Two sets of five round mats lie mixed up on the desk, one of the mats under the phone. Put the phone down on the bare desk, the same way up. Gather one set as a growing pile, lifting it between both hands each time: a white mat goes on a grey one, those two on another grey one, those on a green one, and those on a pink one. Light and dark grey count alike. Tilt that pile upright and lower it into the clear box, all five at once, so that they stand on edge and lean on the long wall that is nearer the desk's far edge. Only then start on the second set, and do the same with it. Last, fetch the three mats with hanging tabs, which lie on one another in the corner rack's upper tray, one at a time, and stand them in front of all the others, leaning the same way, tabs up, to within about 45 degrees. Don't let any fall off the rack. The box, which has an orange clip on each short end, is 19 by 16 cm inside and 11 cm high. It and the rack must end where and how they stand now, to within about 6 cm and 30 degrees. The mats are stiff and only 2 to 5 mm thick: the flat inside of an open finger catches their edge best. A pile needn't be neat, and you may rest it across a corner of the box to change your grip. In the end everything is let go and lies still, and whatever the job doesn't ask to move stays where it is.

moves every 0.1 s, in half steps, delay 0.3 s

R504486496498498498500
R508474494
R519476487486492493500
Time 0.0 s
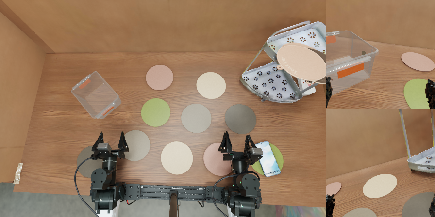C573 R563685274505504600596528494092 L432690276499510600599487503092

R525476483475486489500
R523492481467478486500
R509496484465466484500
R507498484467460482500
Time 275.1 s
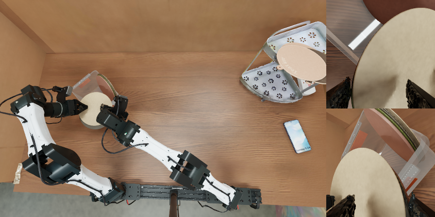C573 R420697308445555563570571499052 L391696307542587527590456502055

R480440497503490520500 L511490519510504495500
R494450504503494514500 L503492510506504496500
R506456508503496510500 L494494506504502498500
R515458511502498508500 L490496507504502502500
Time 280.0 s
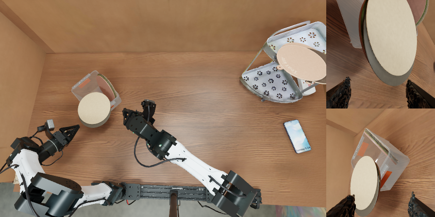C573 R454681296441548564564577501052 L390695281545553572558421522055

R551492473 L524486499525466447506
R549492473502498504500 L522488503523466441505
R549494473502498506500 L522492505519468435500
R547498474 L526506507512470423500
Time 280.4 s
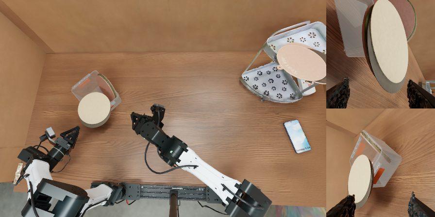C573 R464681292441547566563577502052 L389697282533534588545412517060

R543500476 L530522504506474414500
R527498483 L534530498496484414500
R517502487 L536544498490490416500
R513506489 L528536501493492438500
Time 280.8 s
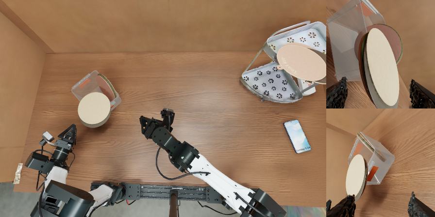C573 R471682288440546566562578502052 L385694285521515597539408506061

R514510491 L524532501494492454500
R508508494500500500500 L524528497492494462500
R502506498500498498500 L520518497493496474500
R498506498 L520514497495498482500
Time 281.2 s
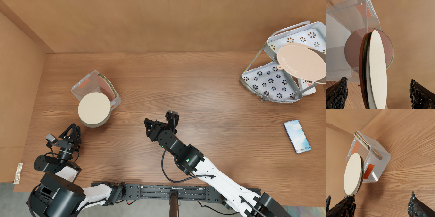C573 R475685287440546566562578502052 L387699286520509598511401507061

R498510498498498498500 L520512495495500486500
R498518500 L520512495495500488500
R498520500496500496500 L520512495495500490500
R498518500 L516506497498500494500
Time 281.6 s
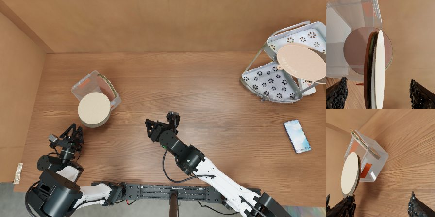C573 R475685287440546565562578502052 L387700286519509598505400509061

R498518500 L510502497
R496518500 L504498498
R496518498 L502494500
R496518498 L500494500
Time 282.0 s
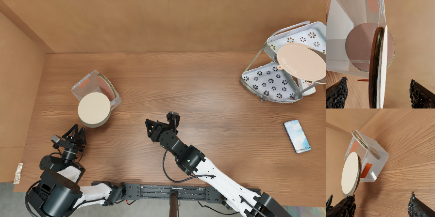C573 R475685287440546565562578502052 L389701285519510598500401511061

R496512498 L500494500
R496506498 L500496500
hold
R496496498
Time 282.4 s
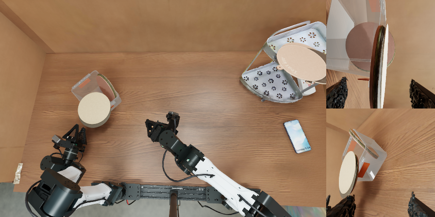C573 R475688287441548565564577501052 L389701285519510598500401510061

R498496500
R498494500
R498494500
R498494500
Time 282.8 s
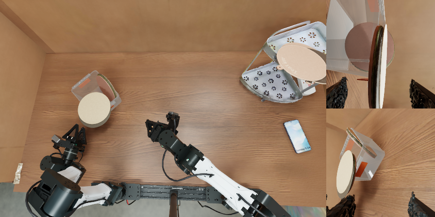C573 R475688287441549564564577501052 L389701285519510598501401510061

R498494502
R498494502
R498494502
R498494502 L505500520
R498494502 L508500536
R498496500 L506504534
L496512532496496492500
L490512533496494492500
L490510535496496494500
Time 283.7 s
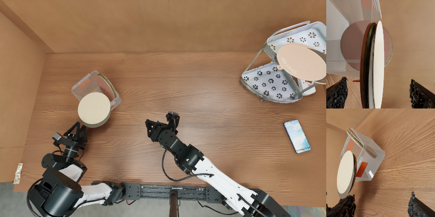C573 R475688287441548565564577501052 L392699289521509597505400508061

L486504531498496496500
L481500527
L483502525
L483502527
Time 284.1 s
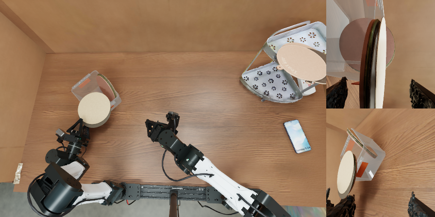C573 R475688287441548565564577501052 L394701292521510597502401510061

L485502529
L483502523
L483502519
L483502517
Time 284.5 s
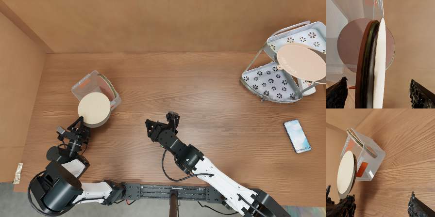C573 R475688287441548565564577501052 L394701295521510597502401510061

L485500517500498498493
L483500515500498498493
L483500513500498498486
L485502513500498500486
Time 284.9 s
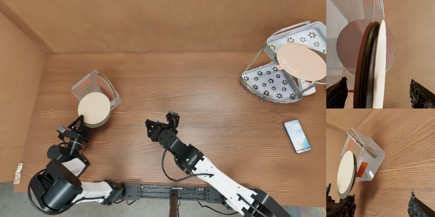C573 R475688287441548565564577501052 L394701296521511597502401510059

L485502513500498500486
L488502509500498498486
L492500504500498498486
L494496504500500500486
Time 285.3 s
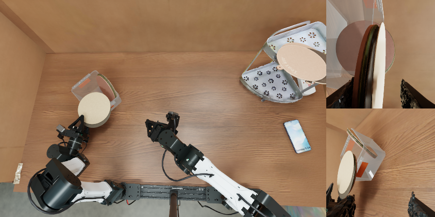C573 R475688287441548565564577501052 L393701297520511597501401511036

L496496504502500502486
L498496502502500502487
L500498500500500502490
L500500500500500502491
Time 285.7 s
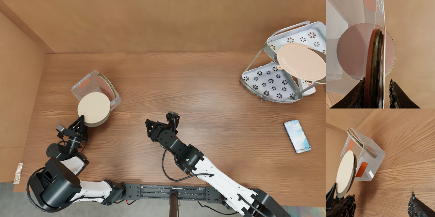C573 R475688287441548565564577501052 L392701298520510597501401511016

L500498500500500502495
L500498500500500502495
L500498500500500502495
hold
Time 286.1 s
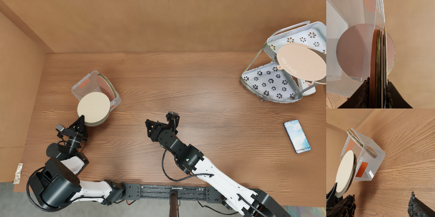C573 R475688287441548565564577501052 L392701298520511597500401511015

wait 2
R500480502502500502500 L500472500502500504490
R502462502504500504500 L498446502504500506490
R526430505510504501500 L496406504509500510490
R550404505514506499500 L492370506513500515490
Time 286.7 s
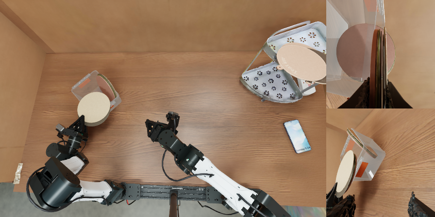C573 R475688287441548565564577501052 L392701298520511597500401512015

R571398508516510495500 L496380508511498525490
R579410516518512491500 L500408506510496532490
R583434514515514483500 L504440506504494534490
R589448515515514479500 L504452508502490534490
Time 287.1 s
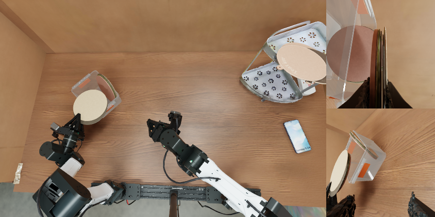C573 R481676287443548567565576501052 L391686298516512598505401512015

R591446517515516479500 L503442510502490540490
R593442517517516479500 L499434512504488542490
R591442515517516479500 L497432514506488544490
R593446515517514479500 L497434518506488542490
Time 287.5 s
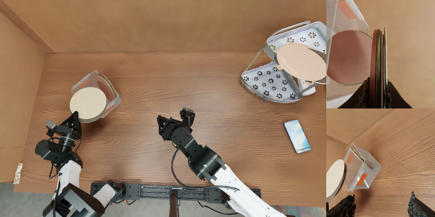C573 R494670288453551572572569498052 L394683298511519598518403517015

R593448515515514477500 L497436518504486540490
R593450513515514475500 L497434520504486540490
R593448511515514475500 L497432520504486540490
R593450509515514475500 L495430520506484540490
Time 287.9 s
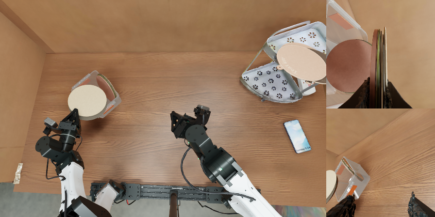C573 R506664290462552577577563496052 L395679300503523597532408521015

R595450509515514475500 L495432522506484540490
R593452509515514475500 L495432522506484538490
R592454507513514473500 L495432522506484538490
R592454505513514473500 L493438526504482538490
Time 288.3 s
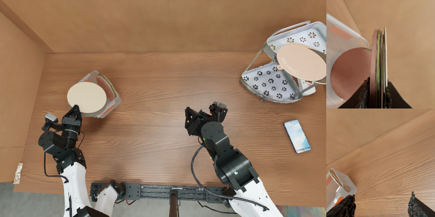C573 R522656292474551582584554492052 L397674304493526596549417526015

R592454505513514473500 L493444528502482536490
R590454503511512473500 L492452530500482536490
R590458505509512472500 L490454531502482536490
R587462508507510472500 L488456531502480534490
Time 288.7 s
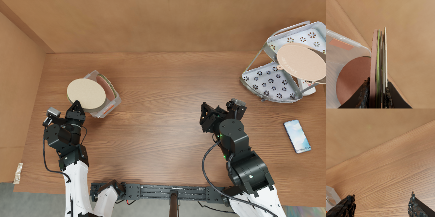C573 R535651294486550586588546488052 L399671307485528595560426531014

R585466508507510472500 L490458531502480534490
R583470510505508474500 L492452530504480534490
R583476514503508474500 L492450530506480536490
R579478518501508474500 L492446530506480536490
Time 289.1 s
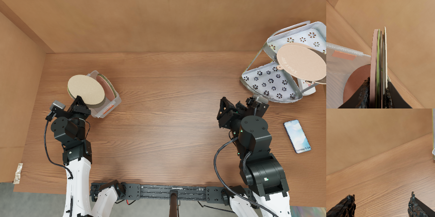C573 R550644296501546589591536481052 L401669311475529592570439538014

R577478516501506474500 L491450528506480534490
R577474514503506474500 L491452526506480534490
R579466512507506474500 L493456524506480534490
R579466512507506474500 L495460522504480534490
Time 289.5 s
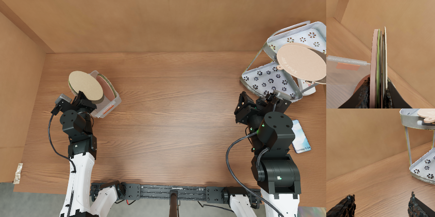C573 R564640299513544589593526474052 L403667316465526590577454543014

R579470512505508474500 L495460522504480534490
R579472512503508476500 L495462520504480532490
R581474512503508476500 L495470516502480532490
R583476512503508476500 L497478514500482532490
